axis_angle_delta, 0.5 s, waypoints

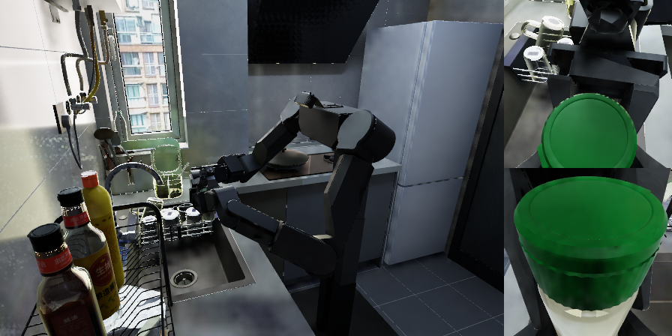R 547 -21 160, 0 94 -35, 100 0 -1, 41. L 548 -19 196, 16 -87 -47, -98 -18 0, 42. Base. Camera 688 892 649, -29 -89 -34, -95 31 0

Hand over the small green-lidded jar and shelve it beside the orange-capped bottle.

right position: -0.4 0.1 0.4; rotation: 0.27 -0.52 0.81 0.5; gripper: 7.5
left position: -0.1 -0.6 0.2; rotation: -0.27 0.30 0.92 0.7; gripper: 0.0
